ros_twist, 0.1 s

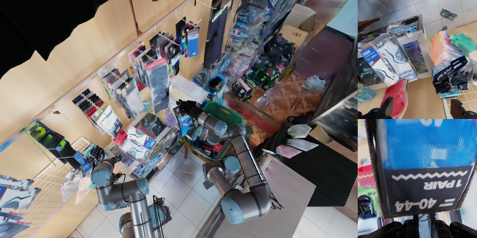R 450 -152 535, 94 29 -18, -25 94 22, 18. L 376 364 426, 48 -2 -88, 1 100 -1, 88. Camera -45 150 1501, 37 -22 -90, -52 -86 0

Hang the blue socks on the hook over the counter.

right_twist: {linear: {x: 0.046, y: 0.195, z: 0.186}, angular: {x: -0.10, y: -0.53, z: 0.22}}
right_gripper: {position: 0.000}
left_twist: {linear: {x: 0.000, y: 0.000, z: 0.000}, angular: {x: 0.00, y: 0.00, z: 0.00}}
left_gripper: {position: 0.088}
